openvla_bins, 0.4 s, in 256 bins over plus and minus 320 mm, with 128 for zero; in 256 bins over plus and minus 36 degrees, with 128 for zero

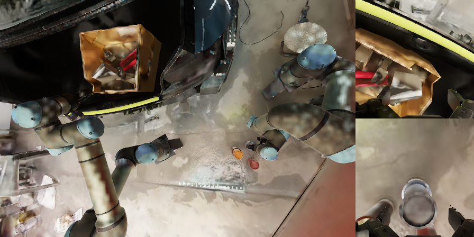R 579 215 1100, 27 8 96, 94 17 -28, 87. L -464 -108 748, -1 -32 95, -84 52 17, 87. Camera 1444, -27 -9 -96

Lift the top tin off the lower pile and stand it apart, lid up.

130 129 135 128 128 128 253 128 128 128 128 128 128 255
